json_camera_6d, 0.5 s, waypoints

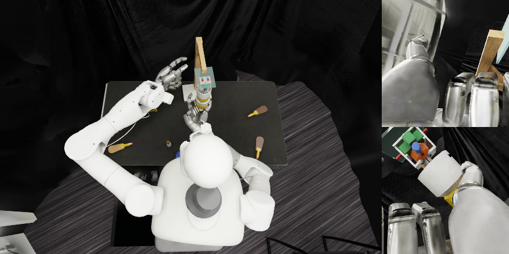R 50 -145 1043, 35 -92 -19, 92 38 -12, 91, tips -55 -50 201, -53 -156 200, -17 -80 100, 3 -81 93, 21 -87 83. L -18 -268 909, 93 -30 -20, 0 -56 83, 92, tips -49 53 200, -50 162 198, -13 80 100, 8 81 93, 26 87 83. Camera 1275, 1 -35 -94
{"right": {"position": [0.050, -0.145, 1.043], "rotation": [-0.186, 0.129, -0.974, 0.917, 0.380, -0.124], "gripper": 0.091, "thumb": [-0.055, -0.050, 0.201], "index": [-0.053, -0.156, 0.200], "middle": [-0.017, -0.080, 0.100], "ring": [0.003, -0.081, 0.093], "little": [0.021, -0.087, 0.083]}, "left": {"position": [-0.018, -0.268, 0.909], "rotation": [0.359, 0.774, 0.521, -0.004, -0.557, 0.831], "gripper": 0.092, "thumb": [-0.049, 0.053, 0.200], "index": [-0.050, 0.162, 0.198], "middle": [-0.013, 0.080, 0.100], "ring": [0.008, 0.081, 0.093], "little": [0.026, 0.087, 0.083]}}

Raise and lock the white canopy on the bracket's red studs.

{"right": {"position": [0.065, -0.175, 1.053], "rotation": [-0.203, 0.118, -0.972, 0.909, 0.391, -0.142], "gripper": 0.094, "thumb": [-0.055, -0.050, 0.201], "index": [-0.053, -0.156, 0.200], "middle": [-0.017, -0.080, 0.100], "ring": [0.003, -0.081, 0.093], "little": [0.021, -0.087, 0.083]}, "left": {"position": [-0.018, -0.268, 0.909], "rotation": [0.359, 0.775, 0.521, -0.005, -0.556, 0.831], "gripper": 0.094, "thumb": [-0.049, 0.054, 0.200], "index": [-0.050, 0.162, 0.198], "middle": [-0.013, 0.080, 0.100], "ring": [0.008, 0.081, 0.093], "little": [0.026, 0.087, 0.083]}}
